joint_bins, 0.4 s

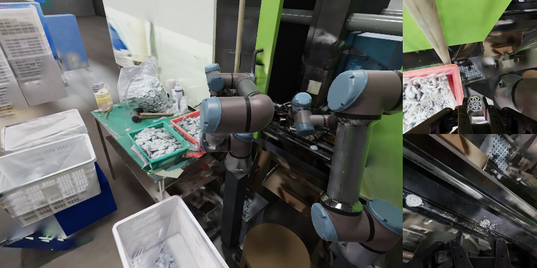R joints 139 -69 114 -166 -98 13, 360 250 131, 45 31 -84, -56 83 1, 50. L joints 142 -134 139 -90 -103 -114, 48 491 183, 12 -20 -97, -23 -96 17, 28. Camera -730 -274 823, 52 65 -56, 78 -63 0

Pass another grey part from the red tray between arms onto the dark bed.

128 128 128 128 128 128 147 133 106 107 178 93 98 52
